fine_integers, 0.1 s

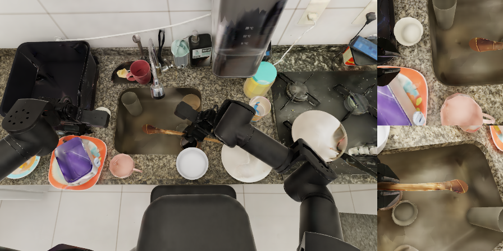R 415 34 165, 3 52 -85, 93 -32 -17, 11. L 407 387 271, 6 0 -100, -99 10 -6, 17. Camera 150 -1 1048, 33 3 -94, 1 -100 -2
41502,3363,16512,-22081,-14948,-4572,1125,40731,38686,27060,-20736,22992,-700,1697

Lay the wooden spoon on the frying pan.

40995,-2873,18709,-22881,-13172,-5553,0,40707,38705,27037,-20727,23012,-703,1840
